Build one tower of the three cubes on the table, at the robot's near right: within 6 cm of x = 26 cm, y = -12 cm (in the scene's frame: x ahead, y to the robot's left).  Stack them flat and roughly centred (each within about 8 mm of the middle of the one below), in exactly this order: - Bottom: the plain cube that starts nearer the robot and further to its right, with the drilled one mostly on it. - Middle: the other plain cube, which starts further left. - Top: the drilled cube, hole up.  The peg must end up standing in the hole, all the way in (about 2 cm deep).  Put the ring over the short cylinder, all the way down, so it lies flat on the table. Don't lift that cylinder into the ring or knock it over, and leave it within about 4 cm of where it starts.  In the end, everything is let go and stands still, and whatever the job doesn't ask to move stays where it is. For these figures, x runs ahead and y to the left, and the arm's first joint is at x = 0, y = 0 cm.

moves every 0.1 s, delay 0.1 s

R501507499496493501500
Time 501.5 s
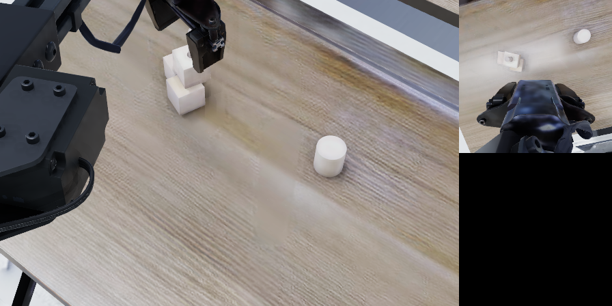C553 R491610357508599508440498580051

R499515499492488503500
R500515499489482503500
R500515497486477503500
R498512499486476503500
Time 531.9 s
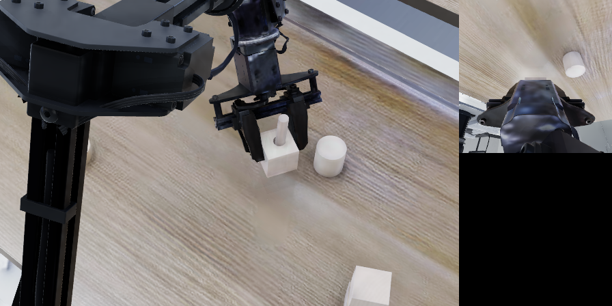C553 R514629338516582445403503476029

R527483453499528501490
R526486453500527501490
R526488453500524501490
R525492459500515501490
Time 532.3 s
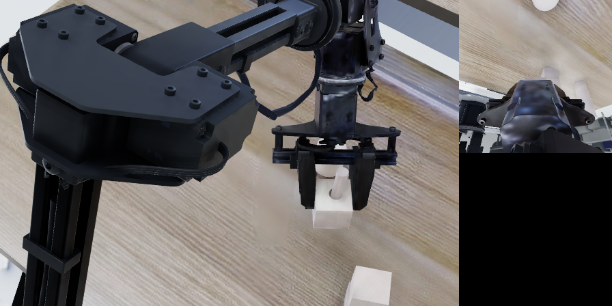C553 R523624323499582443400503507029

R523496465500508501490
R513505478499504501490
R504512487498503502490
R501509493
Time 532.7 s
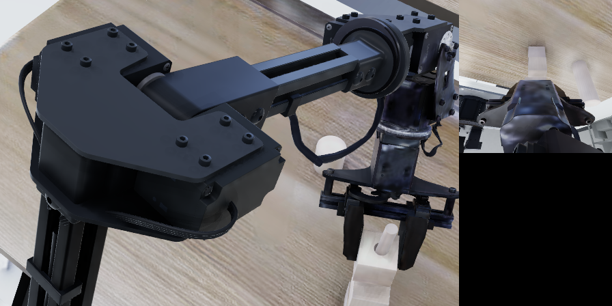C553 R529624312490582444402502519029

R500504495
R500501496
R500501497
R500501496
R500501496
R500501497
R500501497
R500501496
R500501496
R500501497
R500501497
R500501496
R501503495500501500490
R502506493499502500490
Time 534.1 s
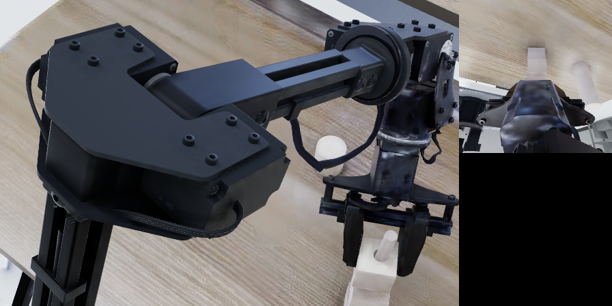C553 R529625311490582444402502519029

R501507493
R500508494
R500506495
R500505495
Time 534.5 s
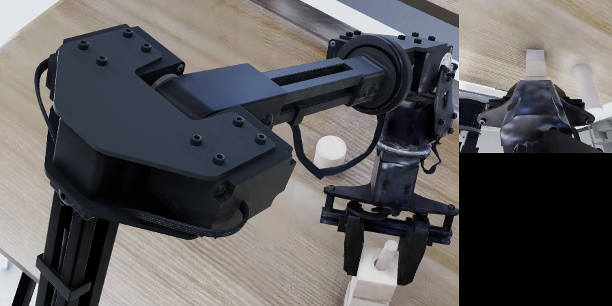C553 R529627310490582443402501520029

R500503496499502500514
R500501496500502500514
R501501496500501500512
R501501496
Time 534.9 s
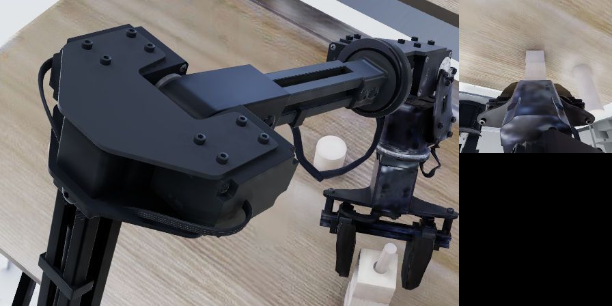C553 R529628310490582443402502520042

R500501496
R500501497
R500500497
R501487498500500501508
R502473499501499501508
R497478510
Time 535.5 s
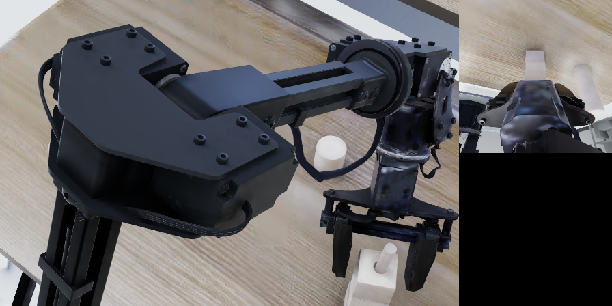C553 R529625310489581442402501520050

R493486521501501501500
R486493534502498502500
R481495546504496502500
R474497551507492503500
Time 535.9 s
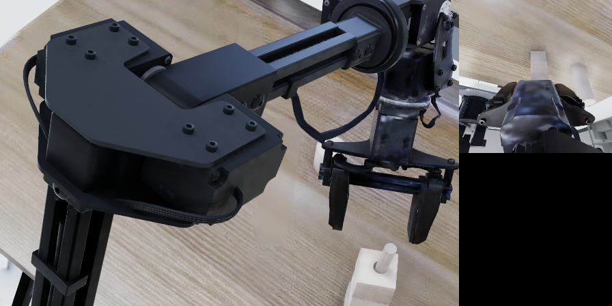C553 R527620322491583445402502518050

R469498550509490503500
R463496547512488502500
R459495545516486501500
R453499537515485502500
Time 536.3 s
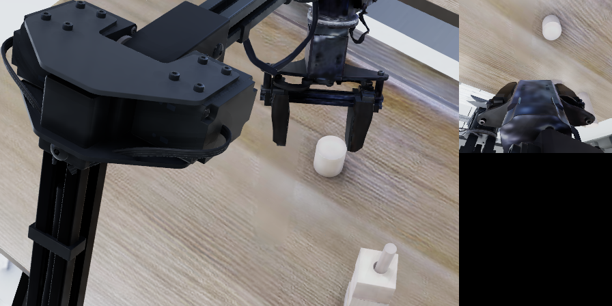C553 R515620341497591458400498502050

R449504530514484504500
R445506523514484504500
R443507517513485503500
R442508510513485503500
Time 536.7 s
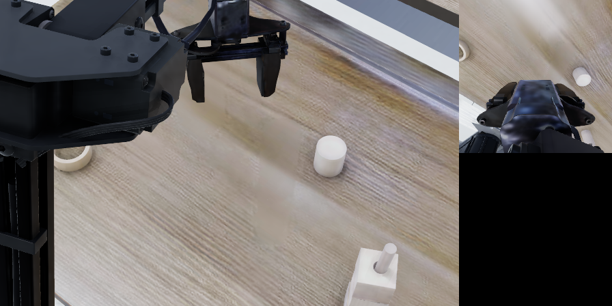C553 R498622353502597476402498482050

R441510505512486503500
R442513497510488503500
R443517491509489503500
R450525485505492502500
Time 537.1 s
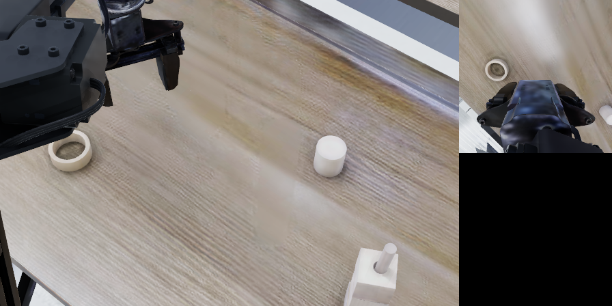C553 R476628357503600495407501464050

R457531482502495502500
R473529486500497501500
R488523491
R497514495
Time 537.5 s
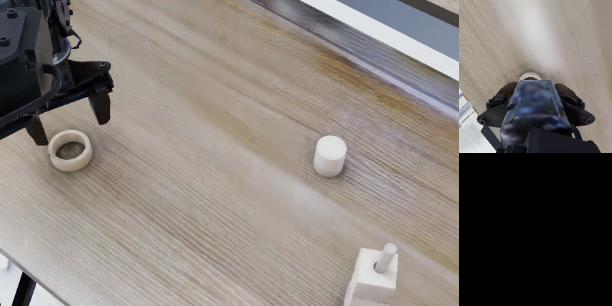C553 R461638353502600501410502457050

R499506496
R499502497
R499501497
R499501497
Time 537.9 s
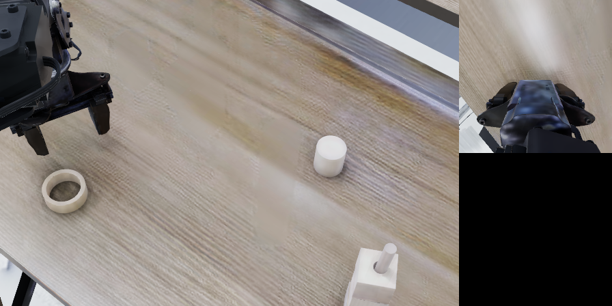C553 R461640353502600500410502457050

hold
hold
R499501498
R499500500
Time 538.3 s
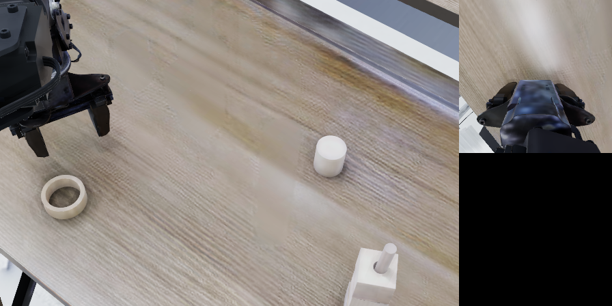C553 R461640352502600500410501457050

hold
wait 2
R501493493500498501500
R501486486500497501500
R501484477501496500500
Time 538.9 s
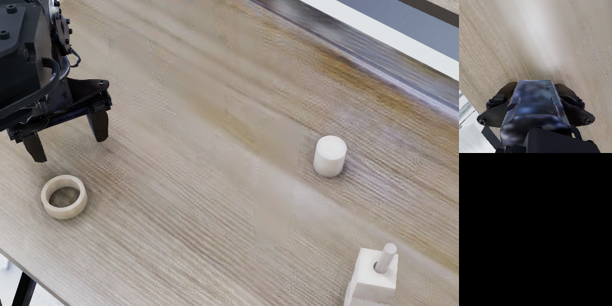C553 R461639350501600499409500458050

R501485471503494500500
R501494473501495500500
R501500481
R501510490
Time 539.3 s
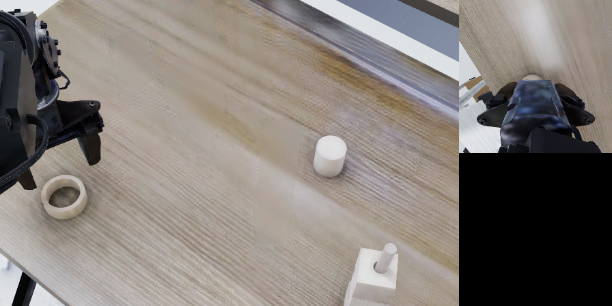C553 R461636340501600500411501454050

R500516496499499500500
R500511498
R501505498
hold
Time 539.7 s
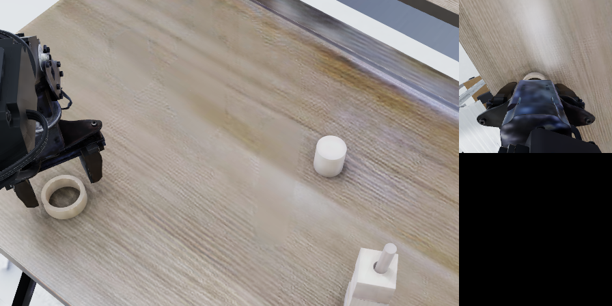C553 R461640338501600500411501454050

hold
R501506499500498499500
R502511499500498498500
R502512498
R500511499
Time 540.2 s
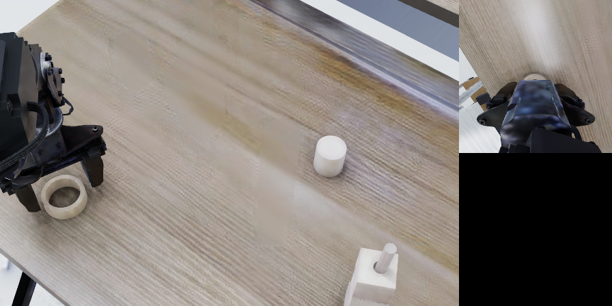C553 R461642338501600500412501453050

R500508499
R500507499
R500504499499499500460
R500501500499499500460
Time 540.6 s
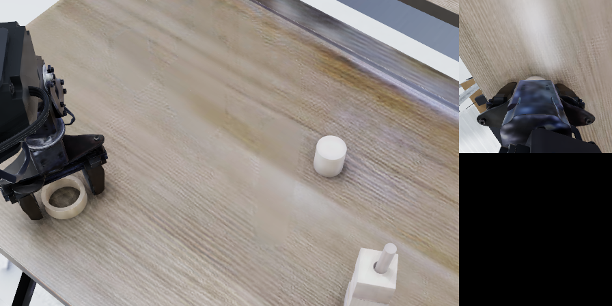C553 R461645338501600500412501453041

R501500500500499499460
R501501499500499499460
R500500500500499500460
R506488504501500499490
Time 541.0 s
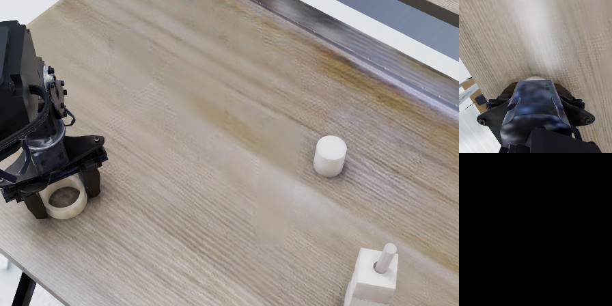C553 R461645338501600500412501453040

R513475508502501498490
R531472511503501497490
R547473513505501495490
R558479514506503491490
R562483515508503489490
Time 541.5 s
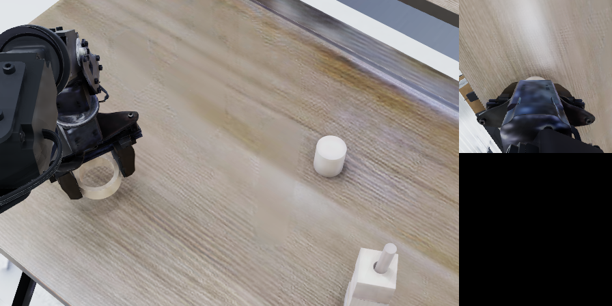C553 R476637341508600504412509452040

R563490513506503488490
R564494511504503487490
R564495512504503488490
R564495511504503489490
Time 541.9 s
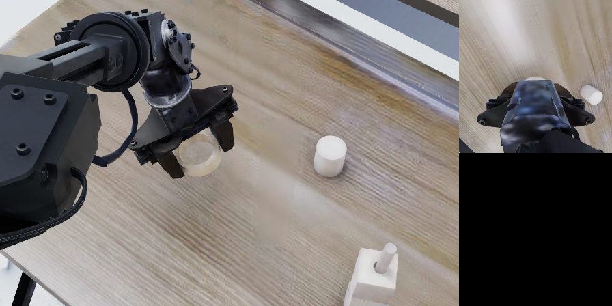C553 R500633344525596509414526455040

R560496510504502492490
R555498509503502495490
R540504507501503497490
R526509506
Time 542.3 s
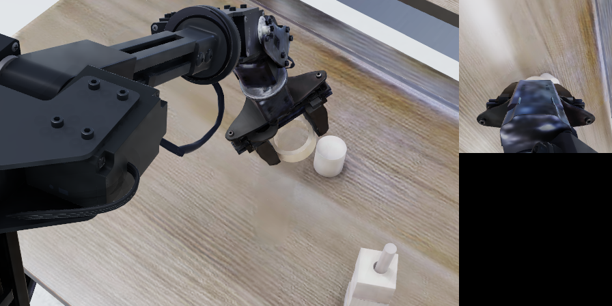C553 R518633347532594512416534458040

R513506504
R507500502
R506497501
R506497501
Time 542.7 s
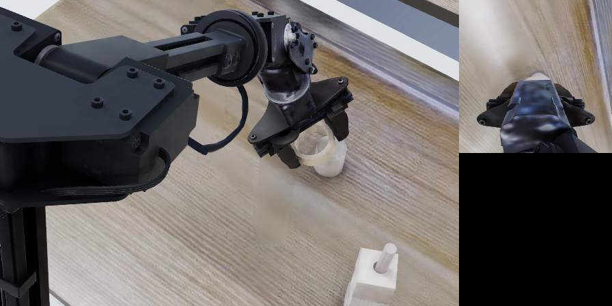C553 R521636348532594511415533459040

R505497501
R506497501
R505497501
R506497501
R506497501
R505497501
R505497501
R505497501
R505497501
R511499502500498498490
R516500504500496496490
R516502503500498497490
R512502503
R509502503501500499490
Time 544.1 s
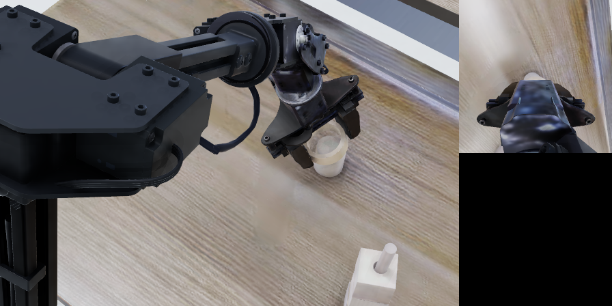C553 R524637349533594511417535456040

R508500503502501500490
R507499501500501502490
R508500499497501503490
R506501499495501510490
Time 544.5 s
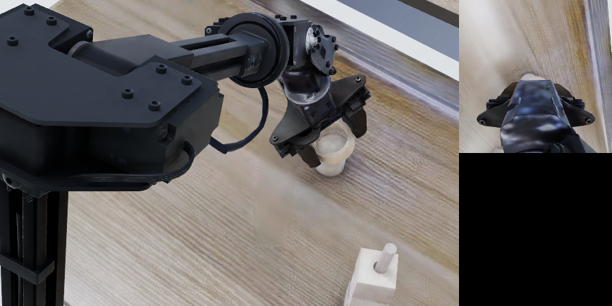C553 R526637350532594512418534455040

R506502499494501516490
R508503499494502516490
R506505499493501515490
R505507499495501512490
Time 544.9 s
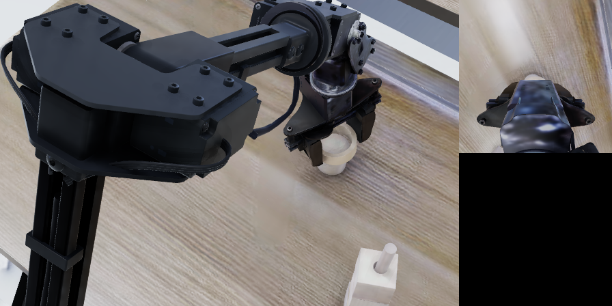C553 R526639350509600503412509453040

R504509499497501508490
R503512497498501504490
R502514496
R502511496
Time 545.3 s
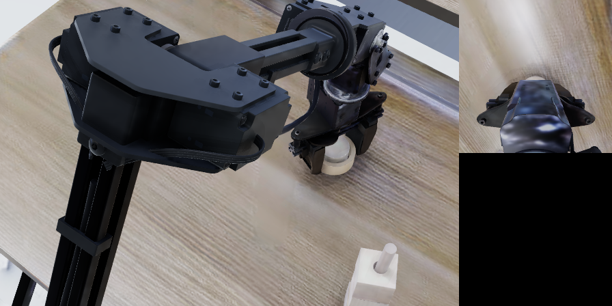C553 R526644350501600500412501453040

R504505499
R503504498
R503503497
R503501498500501500514
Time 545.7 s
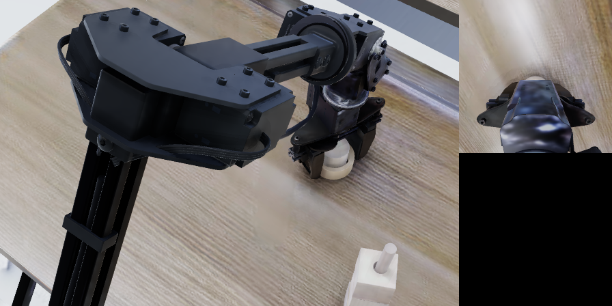C553 R526645350502600501412502453040

R503500498500500500511
R503500498500500500509
R503500498
R503500498
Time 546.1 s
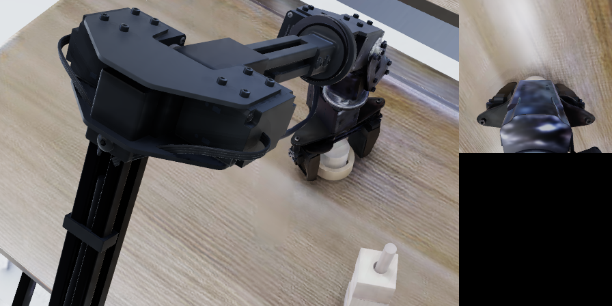C553 R526645350502600501412502453050

R503500498
R503500498
R504488500501501499500
R506475503502501498500
R506468502
R505463499
R503465499500500498500
R502469499
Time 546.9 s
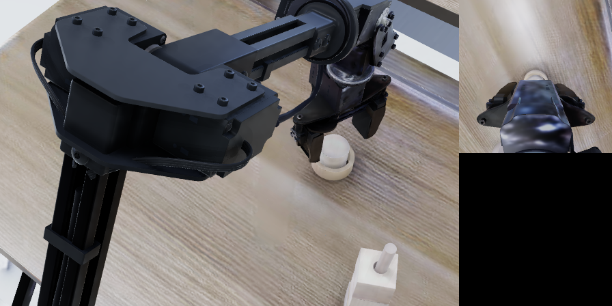C553 R526634350502600501412502453050

R500478500499501499500
R500484500
R502490500
R502493500
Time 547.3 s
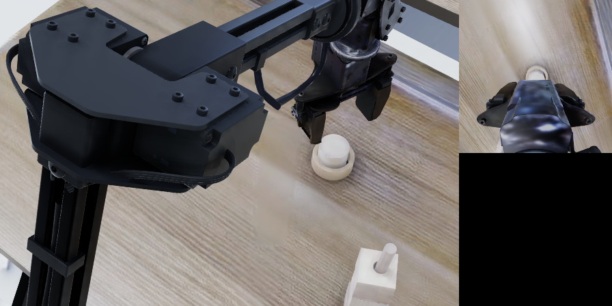C553 R526629350501600500411501454050

R502495500
R502496499
R502496499
R502495500
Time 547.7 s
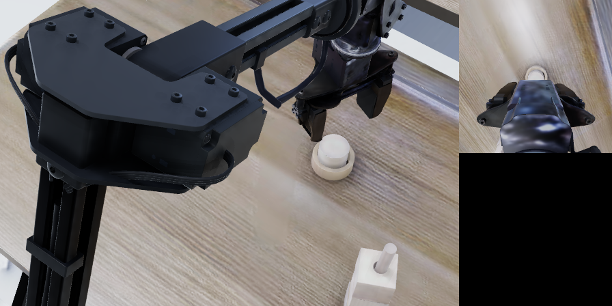C553 R526628350501600501411501454050

R502496500
R502496499
R502496499
R502496500
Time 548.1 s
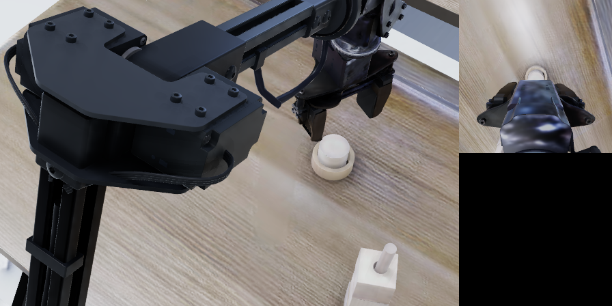C553 R526628350501600501411501454050

R502496500
R502496499
R502496499
R502496499
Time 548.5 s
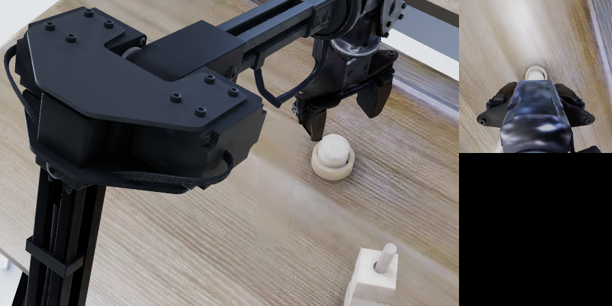C553 R526628350501600501411501454050

R502496500
R502496500
R502496499
R502496499
R502496499
R502496499
R502496500
R502496500
R502496499
done
